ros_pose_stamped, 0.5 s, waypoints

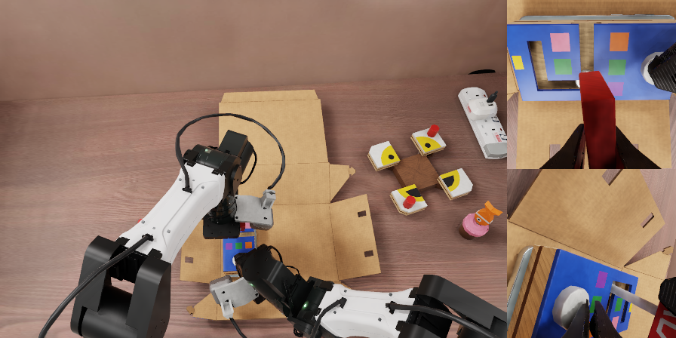R 269 82 61, 61 49 -62, 58 26 77, 0. L 322 114 96, -1 2 -100, -100 0 1, 15. Camera 10 55 898, 49 -1 -87, -4 -100 -1
right_pose: {position: {x: 0.2695, y: 0.0820, z: 0.0612}, orientation: {x: 0.455, y: 0.777, z: 0.406, w: 0.156}}
right_gripper: {position: 0.0000}
left_pose: {position: {x: 0.3217, y: 0.1136, z: 0.0958}, orientation: {x: -0.706, y: 0.709, z: 0.013, w: 0.004}}
left_gripper: {position: 0.0152}

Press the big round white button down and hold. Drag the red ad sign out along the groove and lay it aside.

right_pose: {position: {x: 0.2696, y: 0.0821, z: 0.0612}, orientation: {x: 0.455, y: 0.778, z: 0.405, w: 0.156}}
left_pose: {position: {x: 0.3235, y: 0.1087, z: 0.0972}, orientation: {x: -0.707, y: 0.707, z: 0.009, w: 0.001}}
left_gripper: {position: 0.0138}
